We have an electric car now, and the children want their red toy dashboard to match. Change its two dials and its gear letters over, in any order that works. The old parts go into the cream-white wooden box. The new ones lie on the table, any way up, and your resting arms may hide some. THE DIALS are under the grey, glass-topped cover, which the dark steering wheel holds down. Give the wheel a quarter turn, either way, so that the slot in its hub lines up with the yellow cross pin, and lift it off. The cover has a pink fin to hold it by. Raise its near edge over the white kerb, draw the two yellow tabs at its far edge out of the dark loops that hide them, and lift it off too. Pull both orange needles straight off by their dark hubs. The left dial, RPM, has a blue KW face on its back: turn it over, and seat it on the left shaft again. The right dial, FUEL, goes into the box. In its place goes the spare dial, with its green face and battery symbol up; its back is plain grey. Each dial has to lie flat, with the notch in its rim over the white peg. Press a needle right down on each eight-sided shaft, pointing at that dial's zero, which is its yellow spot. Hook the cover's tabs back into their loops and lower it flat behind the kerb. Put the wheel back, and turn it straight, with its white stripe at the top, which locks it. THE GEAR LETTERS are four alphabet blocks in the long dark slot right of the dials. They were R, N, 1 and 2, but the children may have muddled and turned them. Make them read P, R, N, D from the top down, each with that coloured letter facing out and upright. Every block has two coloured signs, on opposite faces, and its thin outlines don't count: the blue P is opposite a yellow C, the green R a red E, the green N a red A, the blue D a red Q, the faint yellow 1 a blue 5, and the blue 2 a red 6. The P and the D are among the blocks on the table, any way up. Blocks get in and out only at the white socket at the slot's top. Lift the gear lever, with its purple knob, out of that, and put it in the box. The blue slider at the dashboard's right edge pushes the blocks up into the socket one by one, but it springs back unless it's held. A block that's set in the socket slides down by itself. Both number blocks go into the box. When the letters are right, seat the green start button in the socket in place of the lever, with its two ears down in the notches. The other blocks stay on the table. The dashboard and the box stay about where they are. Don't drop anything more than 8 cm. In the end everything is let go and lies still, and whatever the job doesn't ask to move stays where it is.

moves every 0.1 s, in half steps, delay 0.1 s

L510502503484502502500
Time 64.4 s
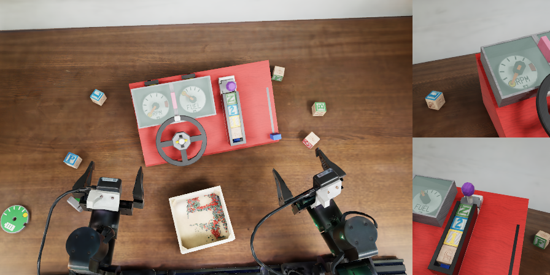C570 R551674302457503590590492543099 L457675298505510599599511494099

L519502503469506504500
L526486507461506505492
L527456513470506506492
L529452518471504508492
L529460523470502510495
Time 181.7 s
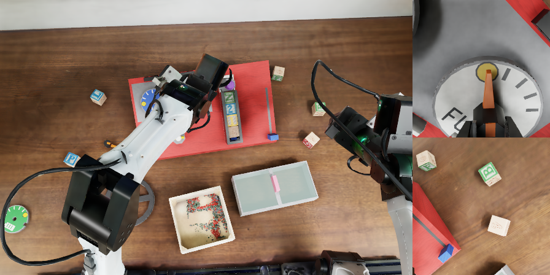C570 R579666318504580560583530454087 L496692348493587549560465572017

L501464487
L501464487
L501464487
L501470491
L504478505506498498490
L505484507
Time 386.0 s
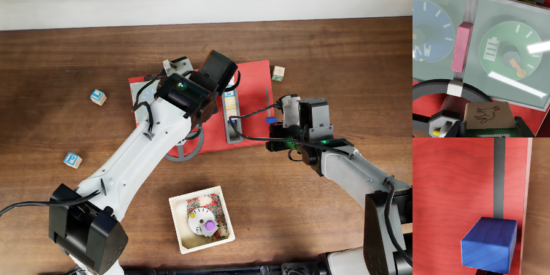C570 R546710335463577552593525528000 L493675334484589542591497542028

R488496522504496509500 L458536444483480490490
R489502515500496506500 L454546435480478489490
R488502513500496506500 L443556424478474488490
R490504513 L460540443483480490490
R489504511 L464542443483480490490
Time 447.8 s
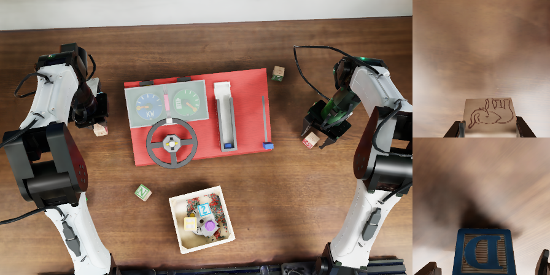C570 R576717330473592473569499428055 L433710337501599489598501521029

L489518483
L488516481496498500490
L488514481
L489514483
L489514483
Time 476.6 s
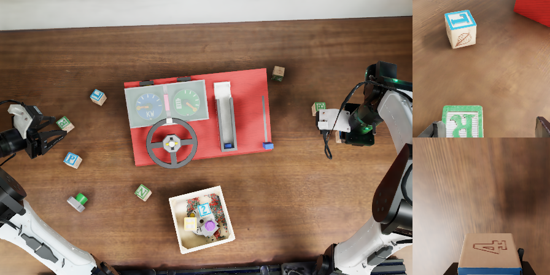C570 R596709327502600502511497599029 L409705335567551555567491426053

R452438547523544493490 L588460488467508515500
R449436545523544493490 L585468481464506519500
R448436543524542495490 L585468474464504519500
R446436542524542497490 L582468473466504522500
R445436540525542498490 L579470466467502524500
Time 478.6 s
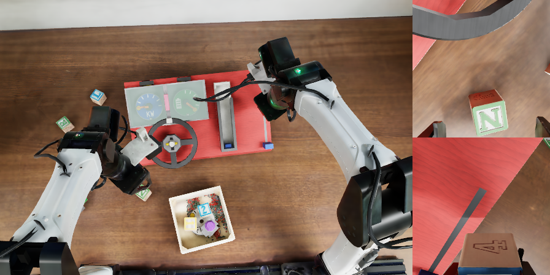C570 R544691343504595532583479552029 L466701296524597502574483435053

R425424513530542527490 L488530481511482532500
R435428511527536524490 L489526483509486527500
R429428507528536525490 L487508490508490519500
R427428506527538528490 L487492505510492513500
R435430505526534526490 L489486509511494511500
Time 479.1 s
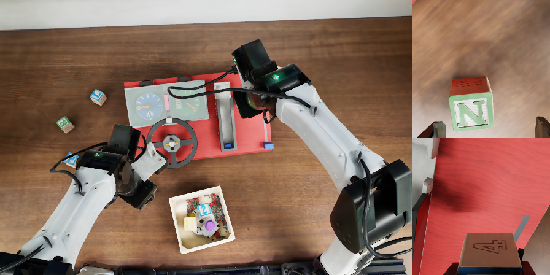C570 R531687343500592539593486534029 L467707291511599503579493440053

R438434506524532527490 L490486508510496509500
R445442507521532526490 L492486507510498509500
R445444507521530524490 L492486507512498508500
R456448509519524520490 L494488507509500507500
R472464516517518515490 L497494503504500505500
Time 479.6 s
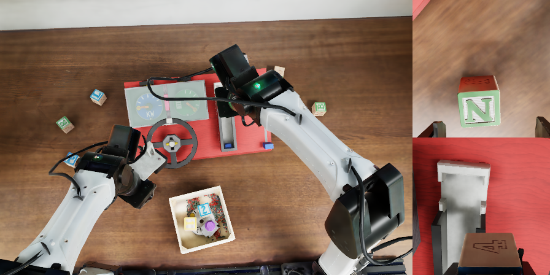C570 R520683342494589545598497518029 L466706292508599507581497441053

R484476519515512509490
R489484520512508504490
R493492514509508501490
R493500514506506500490
R493506516506506500490
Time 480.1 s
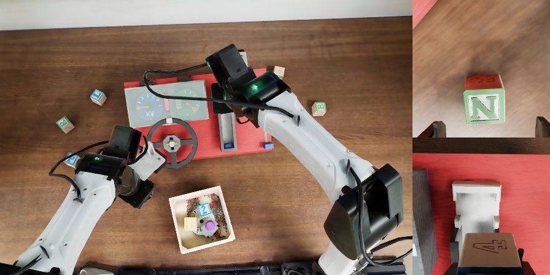C570 R517681345492587549599501514029 L466706292506599508581500441053

R495512515504506498490
R498510512504506498490
R499506507504506498490
R498502505504504498490
R499502503504504498490
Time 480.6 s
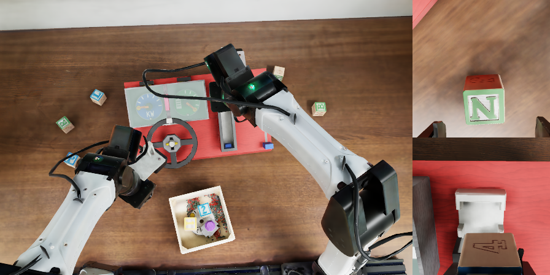C570 R516683346491586550599502514029 L466706292506599508581500441053

R499502503503504497490
hold
R503504503501506497490
hold
hold
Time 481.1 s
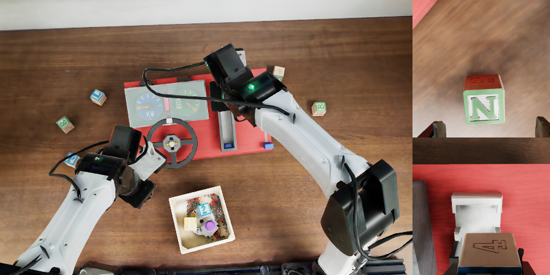C570 R517683347493586551599501512029 L466706292506599508581500441053

hold
R497498499
R495498498
R496498500
hold
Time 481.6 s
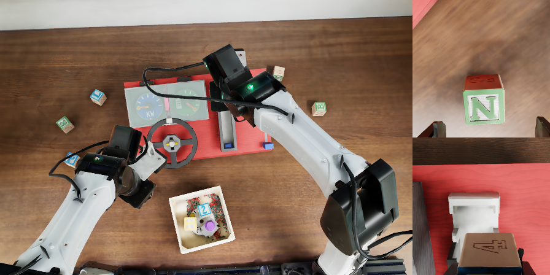C570 R517683347494585552599501511029 L466706292506599508581500441053

hold
R500496500
R500496500
R500496500
R493498505 L497510499500496500500
R486500508501498502490 L493520499500494500500
R484506513 L495528498500494500500
R483508516 L494536491497494499500
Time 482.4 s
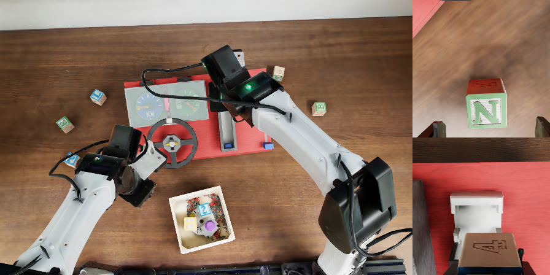C570 R516685347494586551599500511029 L466706293507599510581501441053

R486510519 L492540486494494500500
R487510521504500505490 L495540487494494500500
R488512518504500505490 L495534487494494500500
R491516515 L495534487494494500500
R495512509 L495534487494496500500
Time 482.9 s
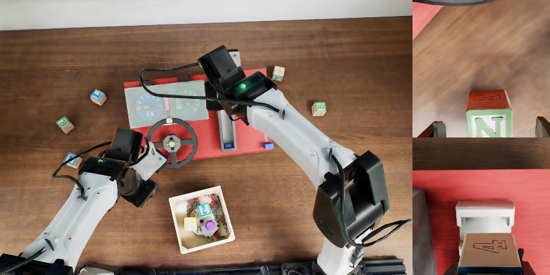C570 R514688350494586551599501511029 L466710294507599511581501442053

R496510506 L495534487494496500500
R498512505 L494532485494496500500
R499516503 L495532487494496500500
R500516500 L494528485494496500500
R502518499 L494524485494496500500
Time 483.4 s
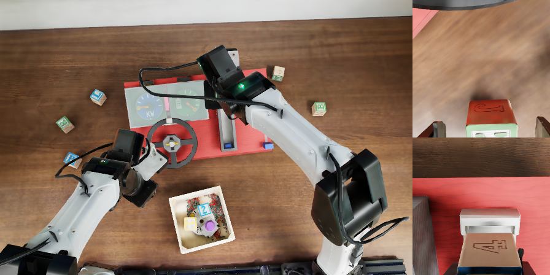C570 R513688351493585553599502511029 L466713294507599511581501442053

R503518497 L494518485494496500500
R503518497 L494518485494496500500
R503516497 L494518485494496500500
R503516497 L495518487494496500500
R503514497 L495514489
R502510499 L497508493
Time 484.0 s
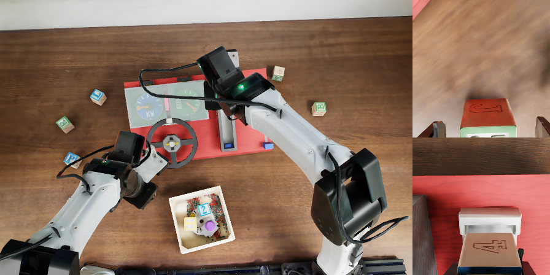C570 R513689351493585552599501511029 L466715293506599509582500442053

R502504499 L498504496
hold
hold
hold
hold
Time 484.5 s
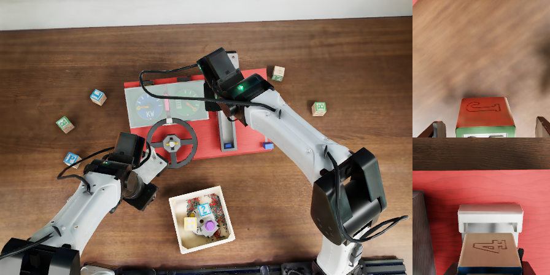C570 R513690350493585552599501512029 L466716292506599508582499443053

R501502502499500498490 L498500501500500500460
R500504504500502494490 L498500501500500500460
R500506506501502493490 L500500500502500499468
R502508510502502495490 L500500500500500500471
R501508508 L500498500500500500471
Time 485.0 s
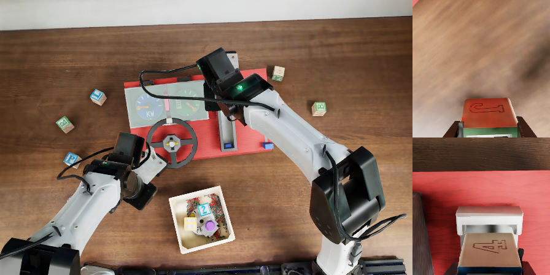C570 R514691351494585552599501511029 L466716292506599508582499443030

R501508508 L500498500500500500471
R501510508
R502510510
R503508507
R502506504
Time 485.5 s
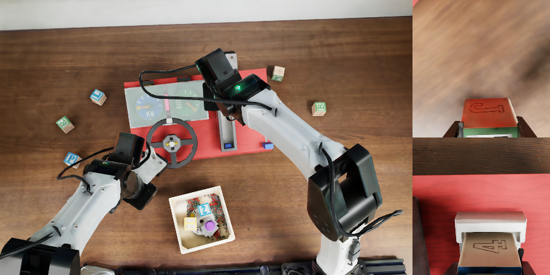C570 R513692352494585552599500511029 L466716292506599508582499443030

R501504502
R502504504
R503504503
R502504504
R501504502
R501504502
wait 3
R502502499499500498521
R502502499499500498521
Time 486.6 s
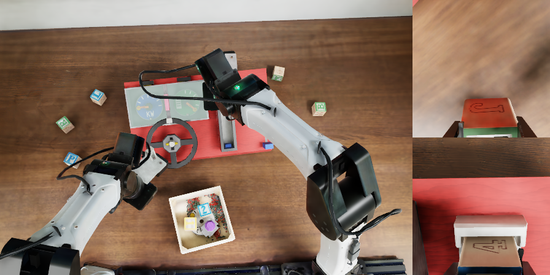C570 R513693353495585553599500510030 L466716292507599508582499443030

R502500499497500499518
R500492500
R497480503
R495478504506500504500
R495480504506500504500
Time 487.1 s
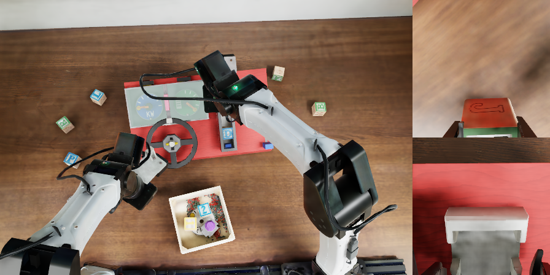C570 R514696352497586550599497511049 L466716292507599508582499443030

R496480506
R498464496
R498450486
R510430477504502505500 L501474502
R517412474507504506500 L502448504
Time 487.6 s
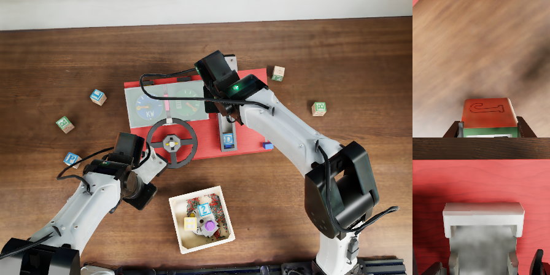C570 R515694350497587549599497511049 L465716292506600507582499443030

R535412479507508508500 L508424529510496503490
R557418486508514510500 L516412556519492503490
R569428489508516510500 L518414560517488506490
R563456491503516507500 L514438544513490505490
R564476483498514505500 L519444551516488507490
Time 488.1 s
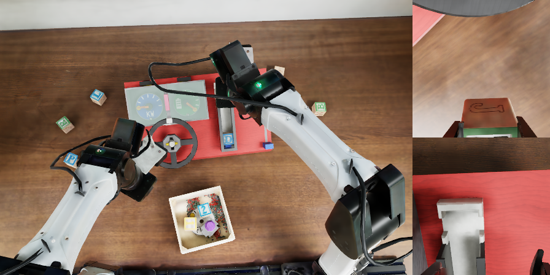C570 R521678348495584554600501507050 L467702296506599509585500447030

R567490473494514507500 L523446556515484509490
R579488470492516507500 L529440566517482510490
R565486474494514507500 L519458553513482510490
R561486471497514508500 L523462551513480510490
R564492465495514509500 L532460556515478509490
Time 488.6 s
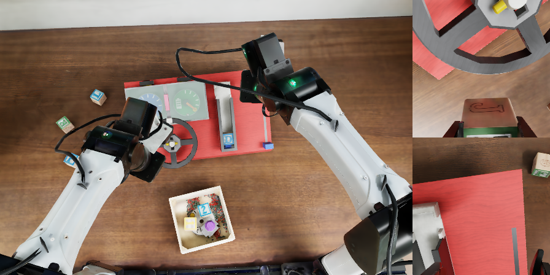C570 R534671347496583555600505499050 L472691305503598517589505455030

R577492460495518509500 L541452568519476510490
R560494467495514509500 L528462553515480509490
R558496463496514510500 L532466552516478507490
R561500458496514510500 L540466555517476506490
R574500453496518510500 L552460563521474504490
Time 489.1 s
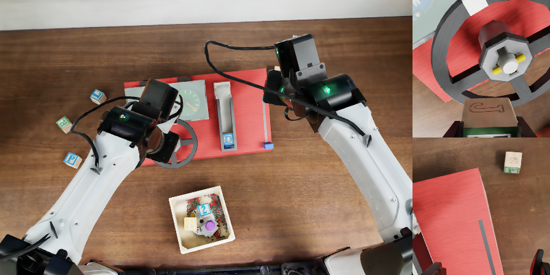C570 R546666343497582557599510490050 L479683315498597526594510467030

R555500460495514509500 L538470551517478506490
R554502457495514509500 L540472551519478503490
R556510451495516509500 L547472552520476502490
R567508442496518510500 L561468559524474501490
R550506454497514510500 L547476548520478501490
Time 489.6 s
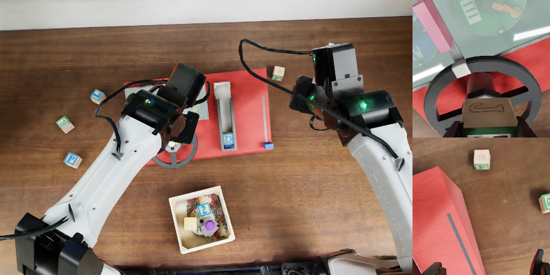C570 R559663336500581558597514480050 L490676324496593536597512480030

R547510451497514510500 L549480547519476499490
R548520444496516510500 L557478550523476497490
R560522435496520512500 L572478555526474496490
R544518450496516510500 L554484543521480498490
R539530447496514512500 L555490545522478495490
